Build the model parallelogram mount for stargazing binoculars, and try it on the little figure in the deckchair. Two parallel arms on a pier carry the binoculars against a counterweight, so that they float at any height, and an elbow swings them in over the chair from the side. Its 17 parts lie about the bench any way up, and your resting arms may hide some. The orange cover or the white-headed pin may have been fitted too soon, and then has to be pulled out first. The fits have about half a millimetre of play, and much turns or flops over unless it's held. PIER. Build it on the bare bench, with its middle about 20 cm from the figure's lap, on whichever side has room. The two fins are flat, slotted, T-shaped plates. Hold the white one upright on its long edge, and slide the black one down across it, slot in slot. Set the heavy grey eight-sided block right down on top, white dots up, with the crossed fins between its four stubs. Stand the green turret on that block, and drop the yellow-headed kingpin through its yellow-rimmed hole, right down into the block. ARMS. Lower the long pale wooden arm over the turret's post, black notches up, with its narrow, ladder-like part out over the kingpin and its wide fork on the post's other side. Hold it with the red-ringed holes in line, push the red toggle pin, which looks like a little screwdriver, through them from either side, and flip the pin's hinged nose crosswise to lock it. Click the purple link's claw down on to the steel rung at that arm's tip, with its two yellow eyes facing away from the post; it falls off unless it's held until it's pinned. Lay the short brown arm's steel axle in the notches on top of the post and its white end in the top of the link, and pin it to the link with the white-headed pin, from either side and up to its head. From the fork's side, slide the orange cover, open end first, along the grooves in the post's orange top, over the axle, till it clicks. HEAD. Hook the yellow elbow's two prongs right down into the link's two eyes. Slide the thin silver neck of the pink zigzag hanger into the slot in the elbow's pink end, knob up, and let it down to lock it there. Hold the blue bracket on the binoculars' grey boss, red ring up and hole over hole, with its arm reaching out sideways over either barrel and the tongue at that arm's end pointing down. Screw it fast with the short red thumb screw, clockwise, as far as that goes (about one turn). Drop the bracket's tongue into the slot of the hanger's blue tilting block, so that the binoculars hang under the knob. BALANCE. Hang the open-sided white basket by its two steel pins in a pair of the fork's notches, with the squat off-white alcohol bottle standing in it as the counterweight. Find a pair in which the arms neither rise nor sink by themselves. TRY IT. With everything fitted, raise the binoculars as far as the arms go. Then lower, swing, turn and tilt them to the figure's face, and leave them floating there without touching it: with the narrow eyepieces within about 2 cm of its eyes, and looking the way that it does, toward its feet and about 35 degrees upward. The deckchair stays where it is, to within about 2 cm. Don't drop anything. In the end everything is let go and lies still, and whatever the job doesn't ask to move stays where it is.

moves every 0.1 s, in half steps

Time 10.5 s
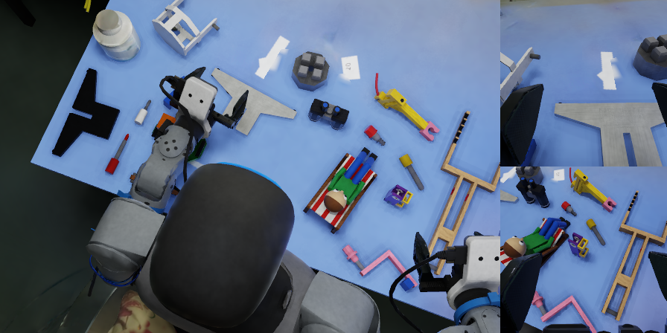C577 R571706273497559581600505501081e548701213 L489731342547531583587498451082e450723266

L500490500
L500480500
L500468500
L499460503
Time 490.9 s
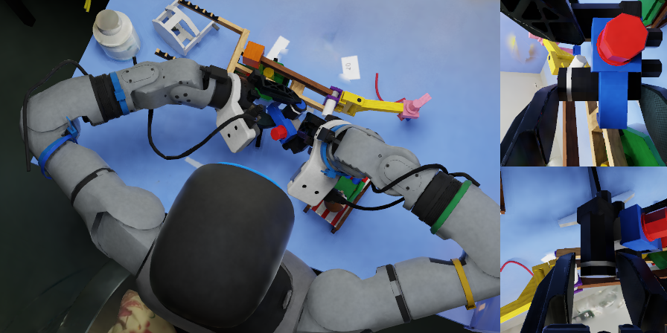C577 R522707311477589540415461535027e568659264 L514708320586549490450580467056e433682309

R500498500500500500469
R500500500500500500476
R500500500500500500476
R500500500500500500476
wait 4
L500502500500500500514
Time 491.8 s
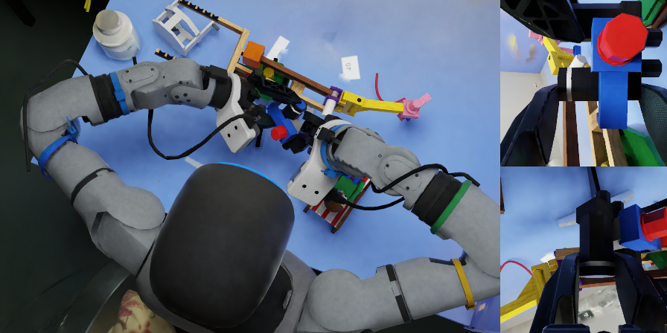C577 R522706312476589540415461535024e568659264 L514708320587549490450580467056e433682309

L500502500500500500509
L500502500500500500507
hold
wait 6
L492496501
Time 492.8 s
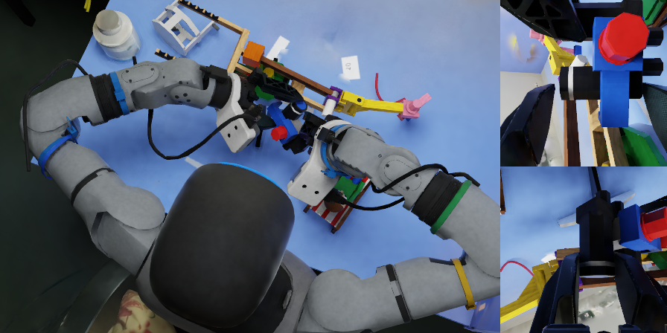C577 R522707311477589540415462535024e568659264 L514708320587549490451581468064e433682309

L484492501
L475486502
L473482501
L469478502
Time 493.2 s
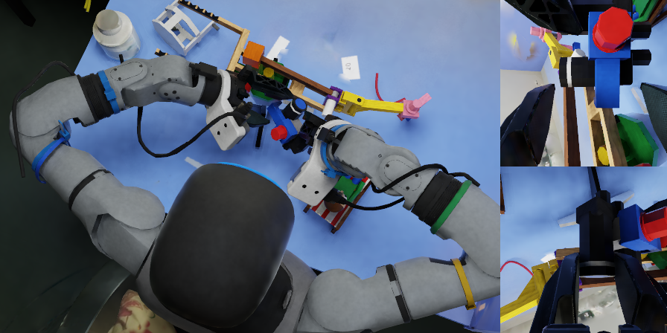C577 R522707311477589540415461535024e568659264 L510706321586550490450581468064e430680307

L465476502
L469480502
L477482500
L489488499
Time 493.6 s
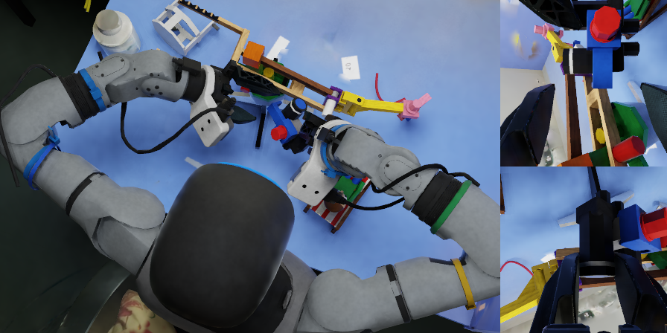C577 R522707311477589540415461535024e568659264 L505703321586550490450581468064e428677304

L494494500
hold
hold
hold
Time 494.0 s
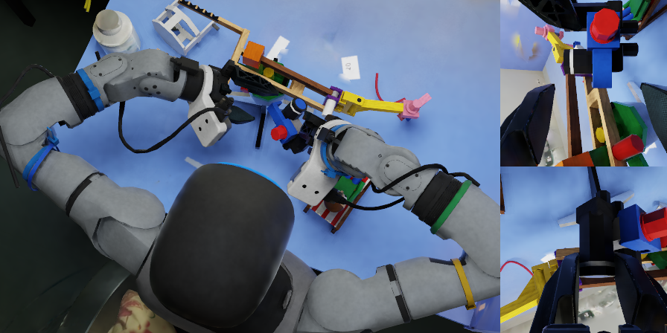C577 R522707311477589540415461535024e568659264 L505703321586549490450581468064e427676303

hold
hold
hold
hold
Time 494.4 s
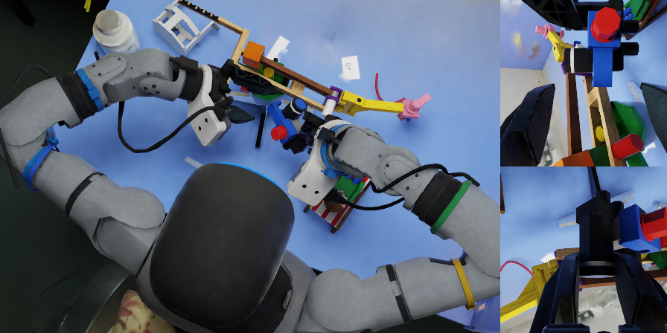C577 R522707311477589540415461535024e568659263 L505703321587549490450581468064e427676303

R506496494497504503490
R512492485496510508490
R523486469493522517490
R529484456489530523490
